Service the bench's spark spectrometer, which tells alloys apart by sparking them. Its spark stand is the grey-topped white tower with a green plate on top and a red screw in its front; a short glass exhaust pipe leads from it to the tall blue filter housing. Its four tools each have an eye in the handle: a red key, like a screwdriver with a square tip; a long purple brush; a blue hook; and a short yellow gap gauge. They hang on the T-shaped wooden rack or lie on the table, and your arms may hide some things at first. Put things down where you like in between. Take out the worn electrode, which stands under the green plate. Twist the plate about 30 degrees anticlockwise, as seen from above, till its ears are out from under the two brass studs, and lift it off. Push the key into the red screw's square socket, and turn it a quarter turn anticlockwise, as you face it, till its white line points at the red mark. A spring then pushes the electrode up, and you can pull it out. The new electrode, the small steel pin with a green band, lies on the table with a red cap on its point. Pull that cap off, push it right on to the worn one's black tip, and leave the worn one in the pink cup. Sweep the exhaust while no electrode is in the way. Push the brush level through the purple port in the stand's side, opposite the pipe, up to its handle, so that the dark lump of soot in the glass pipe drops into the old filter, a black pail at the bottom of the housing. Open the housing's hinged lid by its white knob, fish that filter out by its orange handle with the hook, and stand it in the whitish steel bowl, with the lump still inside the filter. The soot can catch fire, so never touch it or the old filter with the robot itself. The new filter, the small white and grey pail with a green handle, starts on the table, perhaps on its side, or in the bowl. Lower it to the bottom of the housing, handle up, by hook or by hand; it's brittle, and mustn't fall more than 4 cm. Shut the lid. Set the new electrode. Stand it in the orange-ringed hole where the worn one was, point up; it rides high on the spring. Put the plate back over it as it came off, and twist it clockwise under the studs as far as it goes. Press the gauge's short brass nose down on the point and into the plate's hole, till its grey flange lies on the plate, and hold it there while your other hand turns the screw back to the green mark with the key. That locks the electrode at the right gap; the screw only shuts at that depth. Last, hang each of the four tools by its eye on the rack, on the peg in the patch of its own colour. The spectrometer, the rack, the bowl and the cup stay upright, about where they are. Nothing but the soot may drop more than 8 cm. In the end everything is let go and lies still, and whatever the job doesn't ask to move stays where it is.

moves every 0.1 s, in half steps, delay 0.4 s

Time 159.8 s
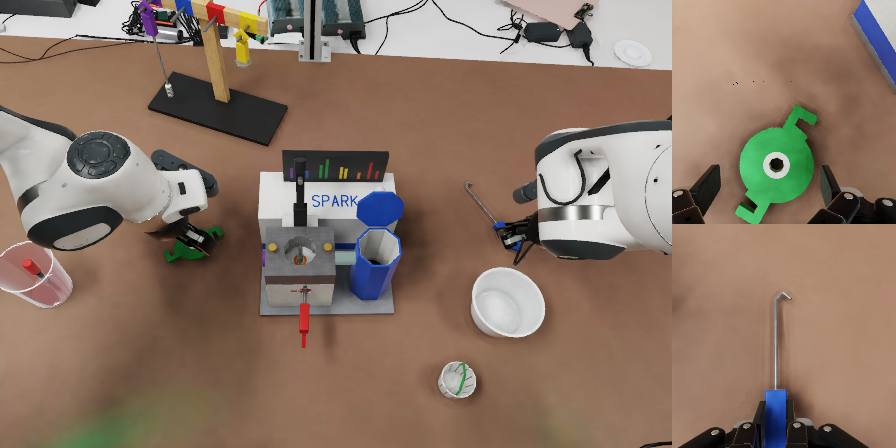C561 R595710367480588543588497547020e594563275 L440713354509598519588501453084e381565292

R489424459498502511490 L502496501
R488440461497502510490 L499494502
R484446463497502510490 L499494502
R483438469498502508490 L499494502
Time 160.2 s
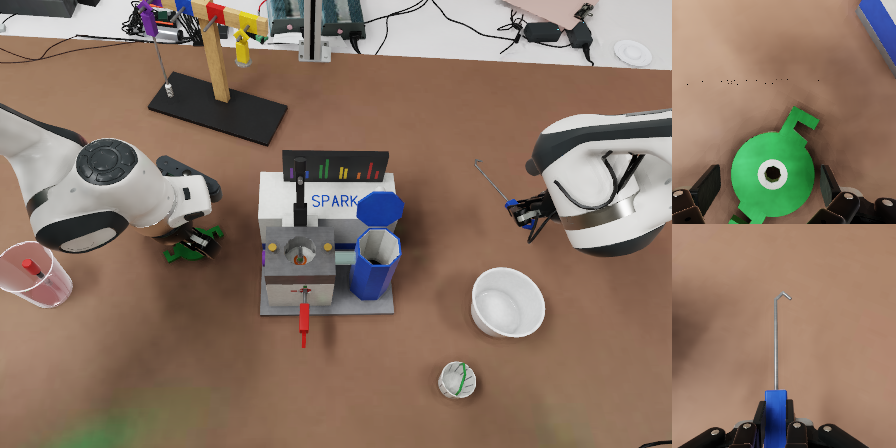C561 R593693368480588542588496548020e610554268 L440716354509598519588501453084e383567294

R481430473500500507490 L499494502
R471396474499500506490 L497496501
R462364473499500506490 L497496501
R455330467 L497496501
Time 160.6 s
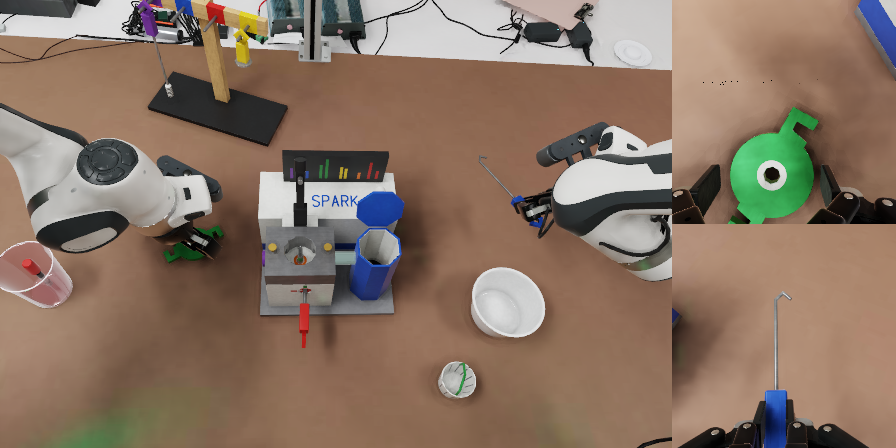C561 R592685365479589540588500547020e626550260 L440715354509598519588501453084e383567295

R454308464 L498496499
R451304460507488481490 L499496497
R451314460510474459490 L499496497
R445332463508460438490
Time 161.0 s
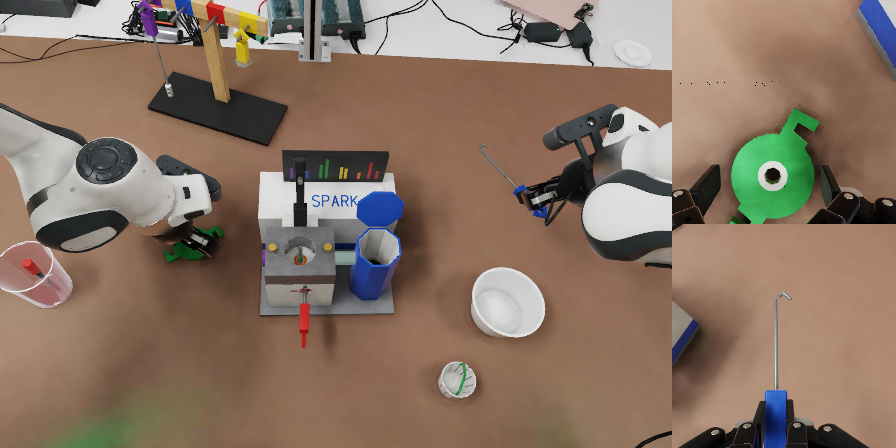C561 R588674364477589538588502548020e631549250 L440715355509598519588501453084e382567295

R438348471508454426490 L499498497
R430360473504450421490 L499498497
R424366476502450418490 L499498497
R409378473497450417490 L499498497
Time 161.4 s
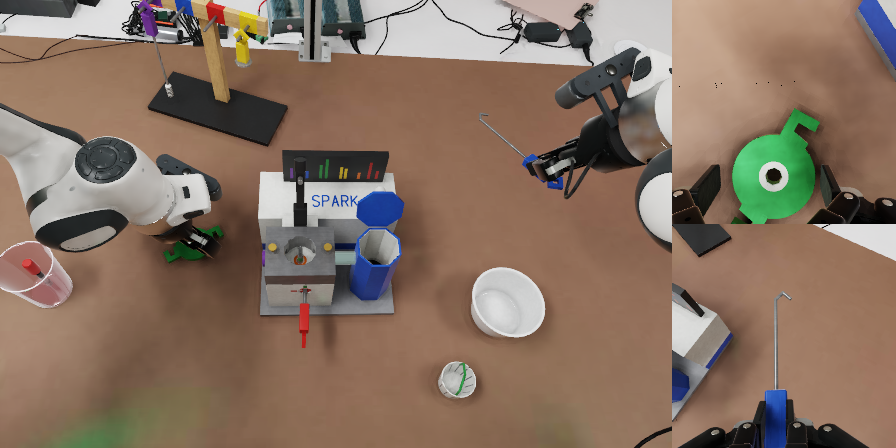C561 R580646359481591538582493557020e636550231 L440715355510598519588501453084e382567295

R394388475493448417490 L498498496
R376418474488448417490 L498498496
R363440476485448418490 L498498496
R356484477481450417490 L498498496
